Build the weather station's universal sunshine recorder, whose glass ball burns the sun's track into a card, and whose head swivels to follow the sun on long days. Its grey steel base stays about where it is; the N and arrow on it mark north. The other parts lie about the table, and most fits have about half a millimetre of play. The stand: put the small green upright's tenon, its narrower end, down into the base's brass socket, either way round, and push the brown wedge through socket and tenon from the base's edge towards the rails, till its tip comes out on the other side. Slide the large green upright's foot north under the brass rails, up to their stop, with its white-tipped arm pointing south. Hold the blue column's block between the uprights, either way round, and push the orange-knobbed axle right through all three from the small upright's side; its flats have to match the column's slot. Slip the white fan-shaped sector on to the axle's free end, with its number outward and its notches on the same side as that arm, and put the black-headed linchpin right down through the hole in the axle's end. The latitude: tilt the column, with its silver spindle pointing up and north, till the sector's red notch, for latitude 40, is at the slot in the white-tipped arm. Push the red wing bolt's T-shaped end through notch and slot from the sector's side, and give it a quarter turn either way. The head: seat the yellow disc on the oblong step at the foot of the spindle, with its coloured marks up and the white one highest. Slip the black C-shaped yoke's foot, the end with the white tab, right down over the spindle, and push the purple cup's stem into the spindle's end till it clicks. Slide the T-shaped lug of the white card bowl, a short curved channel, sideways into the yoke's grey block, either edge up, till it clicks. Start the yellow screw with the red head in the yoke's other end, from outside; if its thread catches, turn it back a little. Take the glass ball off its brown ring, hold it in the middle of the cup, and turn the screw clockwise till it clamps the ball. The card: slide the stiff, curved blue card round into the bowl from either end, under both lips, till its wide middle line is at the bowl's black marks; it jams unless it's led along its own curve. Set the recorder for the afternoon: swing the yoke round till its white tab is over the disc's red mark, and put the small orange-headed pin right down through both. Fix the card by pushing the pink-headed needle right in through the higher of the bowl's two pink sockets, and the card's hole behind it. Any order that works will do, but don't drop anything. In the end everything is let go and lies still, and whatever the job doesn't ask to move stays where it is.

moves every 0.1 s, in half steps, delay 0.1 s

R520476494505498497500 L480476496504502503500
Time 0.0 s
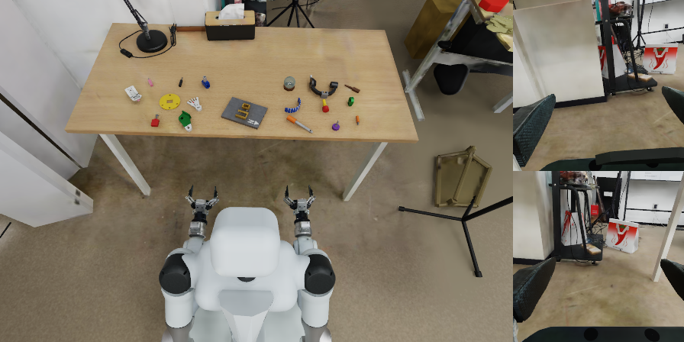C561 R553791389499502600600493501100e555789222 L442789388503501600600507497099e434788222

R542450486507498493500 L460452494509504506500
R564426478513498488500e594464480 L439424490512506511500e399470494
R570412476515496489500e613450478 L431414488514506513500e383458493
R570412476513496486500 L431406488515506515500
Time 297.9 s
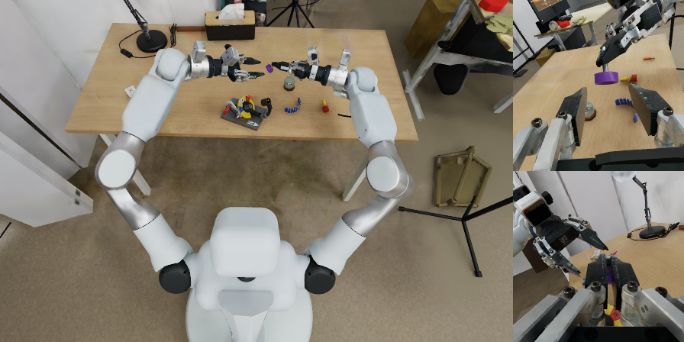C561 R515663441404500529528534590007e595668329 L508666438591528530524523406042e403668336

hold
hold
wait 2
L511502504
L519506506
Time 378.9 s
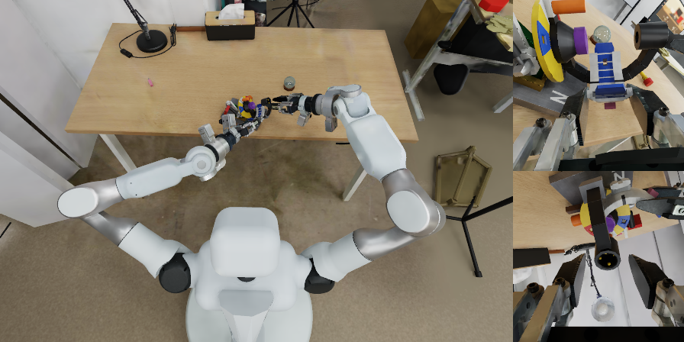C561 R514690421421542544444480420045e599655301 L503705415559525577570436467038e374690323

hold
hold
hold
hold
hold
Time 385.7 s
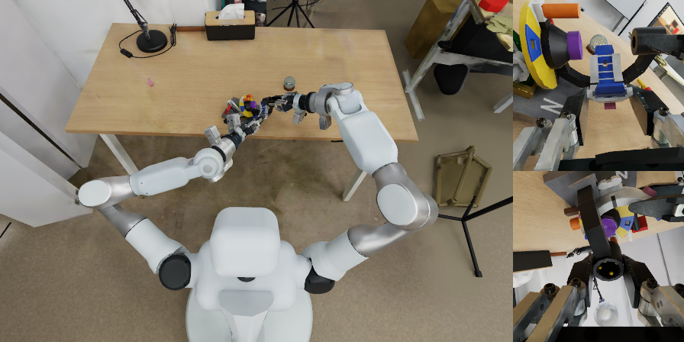C561 R511692425422544545443480421028e593652304 L507704419557519580569436466038e377706336

R491500492 L498504510
R491500492 L498504510
R491500492 L498504510
R491500492 L498504510
R491500492 L498504510
R491500492 L496504509
R491500492 L496504509
R491500492 L498504510
R491500492 L498504510
R491500492 L496504509
R491500492 L496504509
R491500492 L497504505500496500490
R491500492 L496506501502496498490
R491500492 L495506497504494499490
R491500492 L493506494504494499490
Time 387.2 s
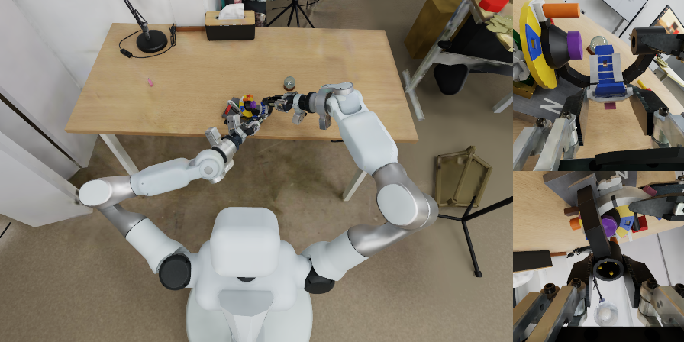C561 R511692425422544545443480421028e593652304 L507704419556518581569437466038e377706336

R493500493 L494506491504496499490
R493500493 L497506487504498499490
R493500493 L498506498
R493500493 L501506504
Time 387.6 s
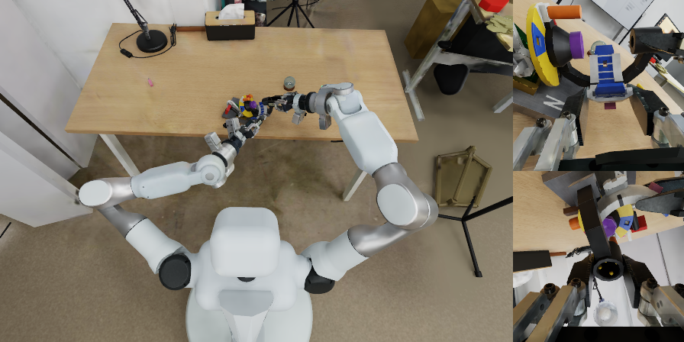C561 R510692425422544545443480420028e593652304 L506704417553513583569437466038e377706336

R493500493 L501504506
R493500493 L499502504
R493500493 L497502504
R493500494 L497502504
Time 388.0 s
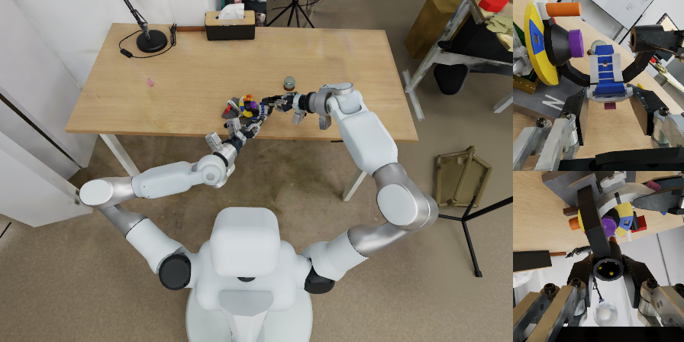C561 R510692425422544545443480420028e593652304 L506705418553513583569437466038e378706336

R493500494 L497502504
R495500495
R495500495
R493500494
R493500494
R495500495
R495500495
R493500494
R493500494
R495500495 L500500502
R495500495 L501500504
R493500494 L503500507
R493500494 L505500505
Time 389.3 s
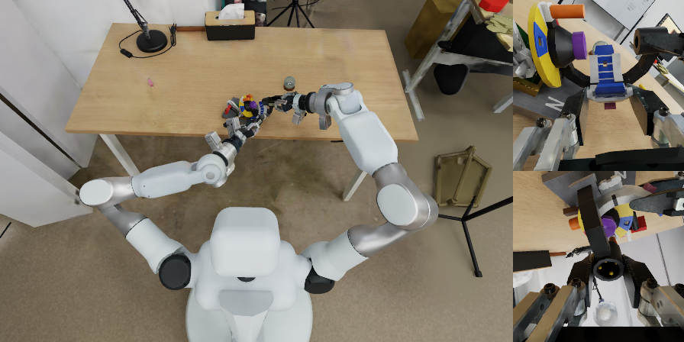C561 R510692425422544545443480420028e593652304 L506705419553514584570437466038e378706336

R495500495 L505500505
R495500495 L505500505
R493500494 L505500507
R493500494 L503500507500500498490
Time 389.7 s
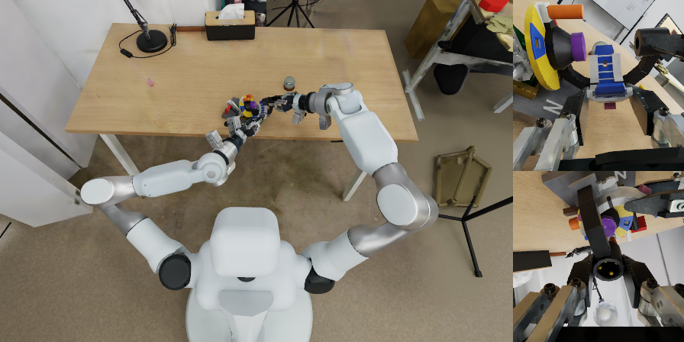C561 R510692425422544545443480420028e593652304 L506705420553514584570437466038e378706337

R495500495 L503500507
R495500495 L503500507
R493500494 L503500507
R493500494 L503500507
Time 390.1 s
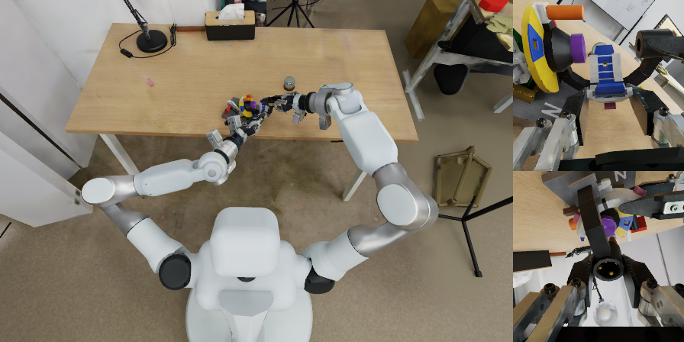C561 R510692425422544545443480420028e593652304 L507705421553513584569436466038e379706338

R495500495 L502500509
R495500495 L502500509
R493500494 L501500506
R493500494
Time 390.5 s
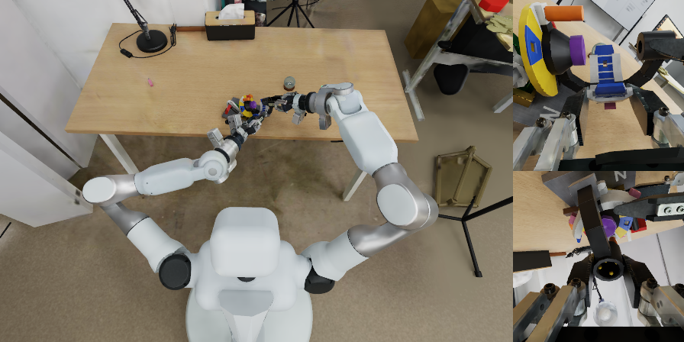C561 R510692425422544545443480420028e593652304 L507705422553513584569436466038e379706338

R495500495
R495500495
R493500494
R493500494
R495500495
R495500495
R493500494
R493500494
R495500495
R495500495
R493500494
R493500494 L503500505
R495500495 L504500511
R495500495 L504500511
R493500494 L501500506
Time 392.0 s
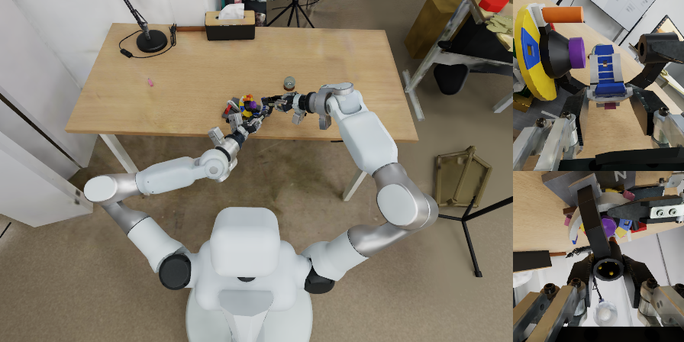C561 R510692425422544545443480420028e593652304 L508705423553513584569436466038e380706339

R493500494
R495500495
R495500495
R493500494
R493500494
R495500495
R495500495
R493500494
R493500494
R493500494
R493500494
R495500495
R496500497500500500518 L502500502500500500519
R500500500500500500518 L502500500500500500519
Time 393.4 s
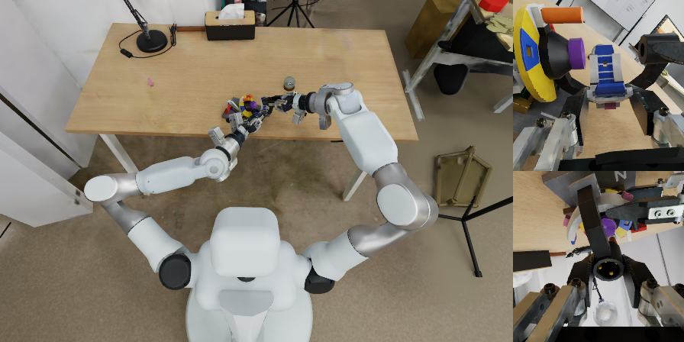C561 R510692424422544545443480420029e593652304 L508705424553513584569436466039e380706339

R504498503500500500515 L503500496500502500515
R511494508 L505498495
R528482502 L491496474
R546470493 L477492454502502502500
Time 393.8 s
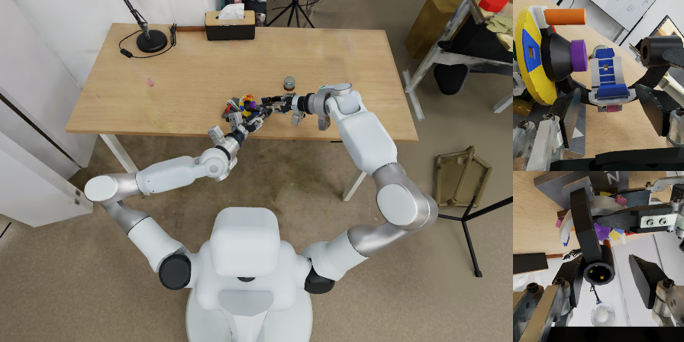C561 R509693423421544543444479420045e593652304 L508705424553513584569436466055e380706339

R553446513505504495500 L475486452508506512500
R546434534506504489500 L483484462512512519500
R535440540508504489500e461480512 L487486475511510517500
R533446548508502489522e454482523 L488490481509508516500
